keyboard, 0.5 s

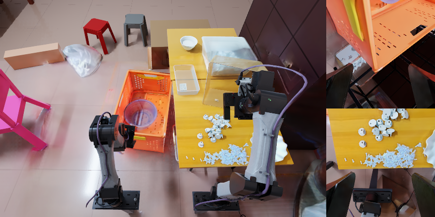R 306 638 387, 0 86 51, 100 -1 1, 87. L -164 1064 504, 11 75 65, 12 -66 74, 86. Camera 1449, 1 84 55, 100 -2 0

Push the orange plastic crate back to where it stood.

esc
